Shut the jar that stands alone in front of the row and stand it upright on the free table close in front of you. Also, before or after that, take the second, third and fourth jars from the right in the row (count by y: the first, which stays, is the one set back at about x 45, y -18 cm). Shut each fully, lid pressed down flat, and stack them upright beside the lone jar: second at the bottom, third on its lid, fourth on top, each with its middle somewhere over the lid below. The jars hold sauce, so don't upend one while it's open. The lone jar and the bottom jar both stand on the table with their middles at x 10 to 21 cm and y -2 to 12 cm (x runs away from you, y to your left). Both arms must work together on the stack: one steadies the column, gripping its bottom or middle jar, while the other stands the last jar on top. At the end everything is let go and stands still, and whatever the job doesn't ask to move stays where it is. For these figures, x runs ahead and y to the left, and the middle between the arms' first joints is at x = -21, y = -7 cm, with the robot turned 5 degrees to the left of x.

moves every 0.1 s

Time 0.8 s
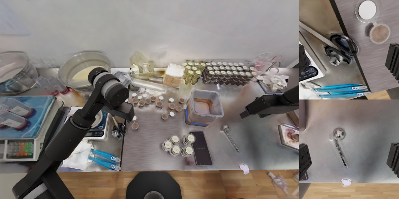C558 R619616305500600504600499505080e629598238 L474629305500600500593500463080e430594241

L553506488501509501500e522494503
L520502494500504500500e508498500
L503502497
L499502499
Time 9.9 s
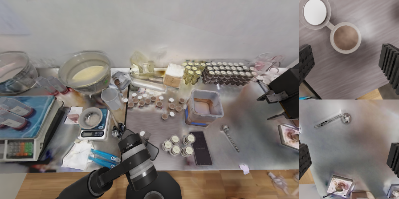C558 R619598305500600500503500600080e661574249 L497641277508599514586500449066e431607219

hold
hold
L500506503500497500500
L501511506500494500500
L501508503500496500500
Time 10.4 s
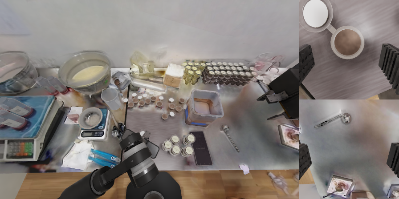C558 R619598305500600500503500600080e661574249 L498643279508599515588500453066e431607219

L501507502
L501509502500498500500
L499512502
L497513501
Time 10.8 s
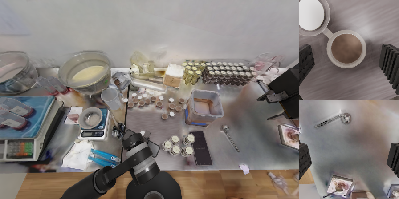C558 R619598305500600500503500600080e661574249 L498647280508599515589500455066e431607218

L497509501
L499509500
L500509501
L499507501
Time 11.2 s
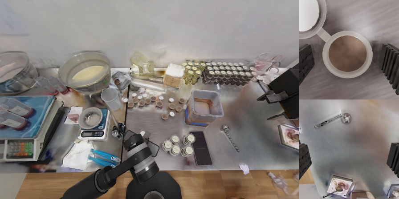C558 R619598305500600500503500600080e661574249 L498651280508599515589500455066e430608217

L499503500500500500460
L500501500500500500460
L500500500500500500475
L500500500500500500491
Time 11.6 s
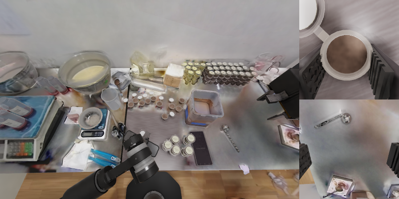C558 R619598305500600500503500600080e661574249 L498651280508599515589500455036e430608217

L500500500500500500491
L500500500500500500491
L501494500
L503488501
L504488501
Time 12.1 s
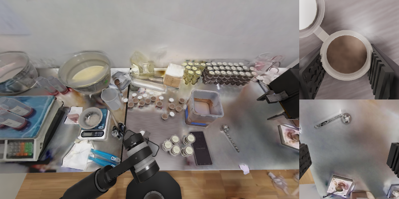C558 R619598305500600500503500600080e661574249 L498649280507599515589500455036e431608218

L503488501
L502488500
L502488500
L501487500
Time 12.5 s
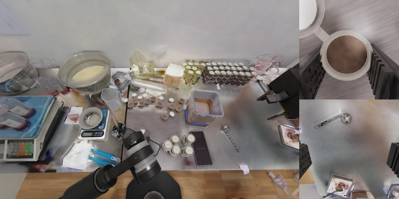C558 R619598305500600500503500600080e661574249 L498644280507599515589501455036e433607219

L501492500
L501498500
hold
hold
L498501501500503500490e498499503
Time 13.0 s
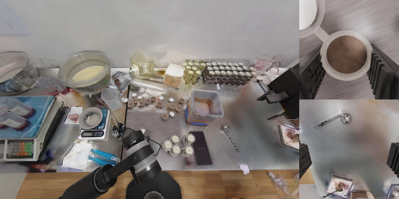C558 R619598305500600500503500600080e661574249 L498643280507599515589500454036e432606220

L493503503499510501490e489499507
L486506506499518501490e478498512
L479506510500523501490e468497516
L474506511501526501490e462495517
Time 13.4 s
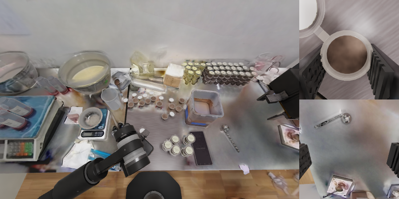C558 R619598305500600500503500600080e661574249 L493645282511599511571500430036e424605224

L472505511501527500490e461494517
L473503510501524500490e463493516
L477502509501518500490e471492513
L484501507500511501490e482495508
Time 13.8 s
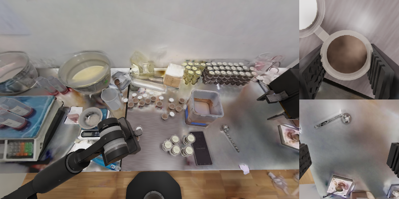C558 R619598305500600500503500600080e661574249 L485646285514599508545500411036e411603229

L492500503500504501490e493497504
L498499501
hold
hold
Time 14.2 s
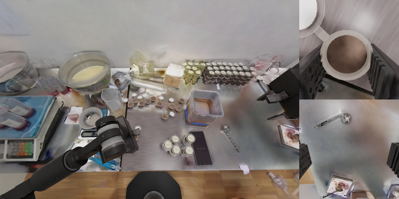C558 R619598305500600500503500600080e661574249 L483646286514599507544501410036e409603230

hold
R495502504500500501500e497500502
R479506512499500503500e486500509
R457510521498500505500e472499518
R436513529497500507500e458497526
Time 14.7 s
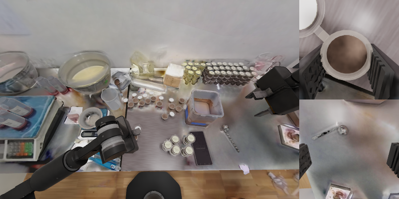C558 R608601311495600498504502600080e653573254 L483646286514599507544501410036e409603230

R420514532497499506500e447492531
R409514531497497504500e439486533
R403513527498496502500e433481532
R404511522500496499500e432476529
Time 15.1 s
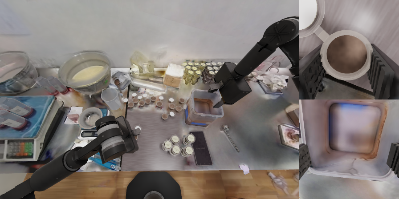C558 R572608323491599495502505600080e630567265 L483646286514599507544501410036e409603230

R410509516501496497500e434472524
R422506511503496495500e440471518
R437503507504496495500e449473513
R454501505503497495500e461478508
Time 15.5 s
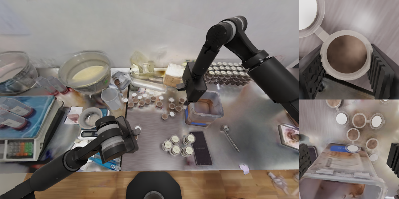C558 R543612328498600498498501600080e608557272 L483646286514599507544501410036e409603230

R473500503502498497500e475485504
R488498501e490494501
R498499500
hold
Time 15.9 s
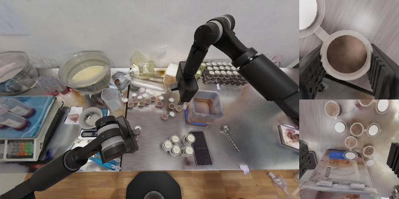C558 R539612328499600500496500600080e602554272 L483646286514599507544501410036e409603230

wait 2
R501509502500501498500e496501499
R505532506500504496500e490505496
R510556506499507493500e483510493
R516569501499507490500e479512490
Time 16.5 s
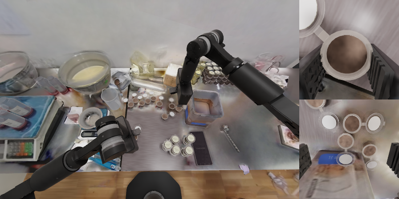C558 R542627332507600501504499600080e598556271 L483646286514599507544501410036e409603230

R515564495499505490500e479511490
R512543493498502493500e485507493
R504518494e493503497
R500504498
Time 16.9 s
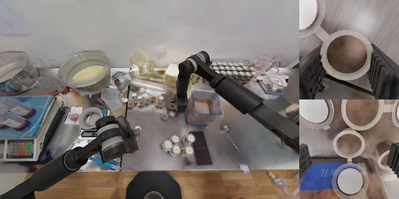C558 R547642330516599499507500600080e593559268 L483646286514599507544501410036e409603230

hold
hold
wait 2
R502505499500500500473 L499505499
R504511498500500500473 L499509499
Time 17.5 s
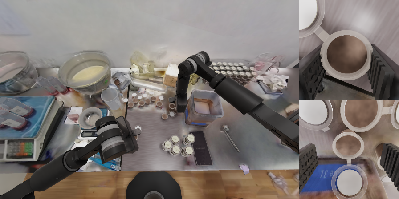C558 R547643330515599499507500600061e593559268 L483647285514599508544500410036e409603229

R504510499500500500488 L498509498e506507488
R503511498 L499508499e510508486
R500512498 L502508498
R501514498 L501507499
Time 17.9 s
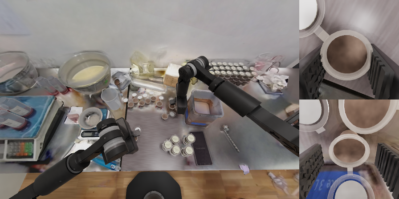C558 R548648330515599499507500600054e593561267 L483650285514599507543501410036e411605226

R501513499 L500506499
R501508499500500500472 L500503499500500500521e506504493
R500502499500500500472 L500501500500500500521e506503494
R500500499500500500487 L502500499499499499510
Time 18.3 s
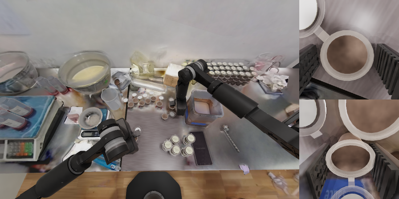C558 R548651330516599499507500600037e593561267 L483651285514599508544501410056e412606224

R500500500500500500489
R500501500500500500489
R500500500500501500489
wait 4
R501494501 L500497501494501499524
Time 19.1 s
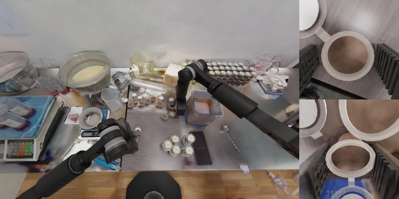C558 R548650329515599499507500600037e593561267 L483651285515599505544498410064e413605225

R502488501 L499493502487503498524
R502490502 L500492506490502498510
R501491502 L499493508489501498500
R500489501 L497495505484502498500
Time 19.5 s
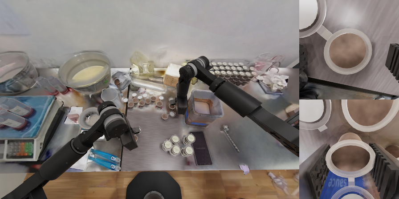C558 R548646329515599499507500600037e594561267 L482649285518597485540479411080e416601233

R500487501 L499493510482502497500
R501487501 L503493511482502497500
R501492501 L505493513483502497500
R501497501 L506493513483502497500e513464540
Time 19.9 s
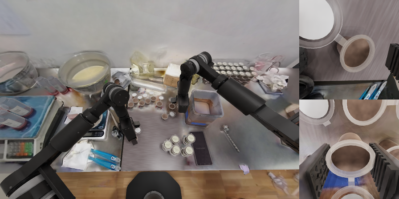C558 R548642330515599499507500600037e596561268 L483648288521588459534454418080e422591245

L509495511487501498500e512466535
L509497511492501499500
L508498505496501499500
L509498504498500500500
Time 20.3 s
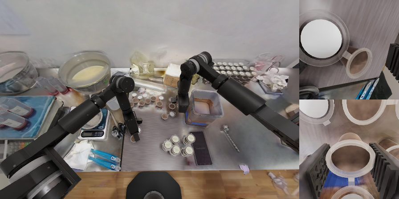C558 R548642330515599499507500600037e596561268 L486647291522583449533444424080e426582254

L512499503e508485512
L512495503e505486512
L507493504
L502490504
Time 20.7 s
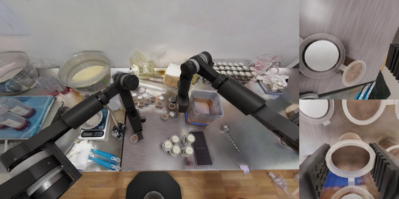C558 R548642330515599499507500600037e596561268 L490645292522583448532444424080e428578258

L499486504
L498492503e494492507
L499493499e492495506
L497492497
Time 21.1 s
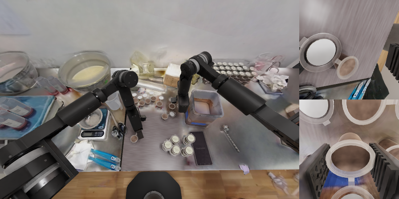C558 R548642330515599499507500600037e596561268 L490641292523582448532443424080e426577259

L499490496
L499489495
L498488494
L497489494e488499503
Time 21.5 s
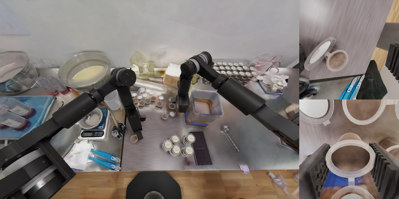C558 R548642330515599499507500600037e596561268 L490636289523582448532443424080e423578258

L497491492e487499503
L495492492
L497493490
L498495488
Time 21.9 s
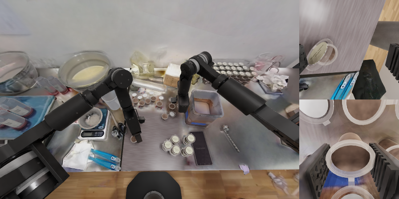C558 R548642330515599499507500600037e596561268 L489633286523583448532444424080e419580257

L497498487
L497500487
L497505489e491505496
L497508490e492504497
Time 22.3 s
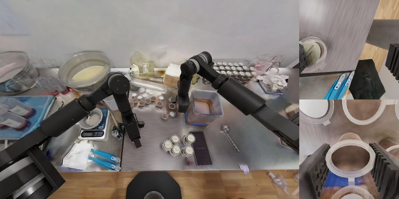C558 R548642330515599499507500600037e596561268 L489633281523583448532444424080e416583255

L496509490
L498509489
L498511492
L497513495
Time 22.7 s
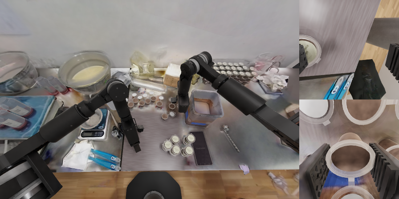C558 R548642330515599499507500600037e596561268 L488637277523582448532443424080e414585252

L498509497
L499506499
L500505500
L500504500
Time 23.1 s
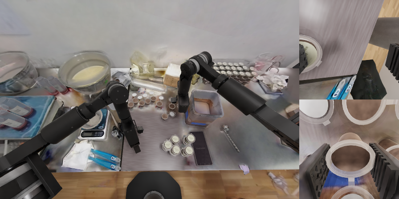C558 R548642330515599499507500600037e596561268 L488639277523582448532443424080e413586252

L499504500
L500499500
L499495500
L500491501
L500493501
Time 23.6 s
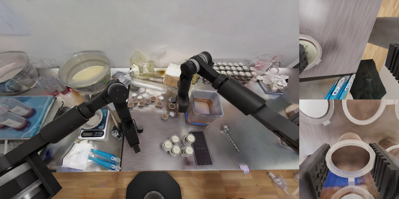C558 R548642330515599499507500600037e595560268 L488638277522583448532444424080e413586252

R500497500500500496490 L501492501
R500494499500500493490 L502490501
R497491499499499492490 L501489501
R497490500499499492490e475477504 L501490500
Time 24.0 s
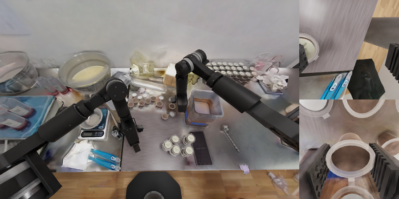C558 R549640329525597498507500600037e589556269 L488634277522583448532444424080e413585253

R496489501500500492490 L500489500
R497488502500500491490 L500487501
R496493500500499495490 L500492501
R494496499 L500498501
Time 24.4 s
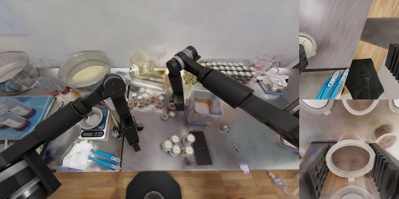C558 R548637330534594499507499600037e580547269 L488630277522583448532444424080e413584254

hold
hold
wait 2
L501500499499501499500e500501499
L504502495498501495500e499505495
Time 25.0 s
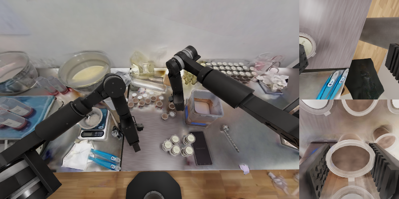C558 R548637330534594499507499600037e580547269 L489630277524582448531443424080e413585253

L508504490498502489500e495512488
L510505485498502484500e492519480
L511506483497501480500e490524473
L511507481498501476500e488527467
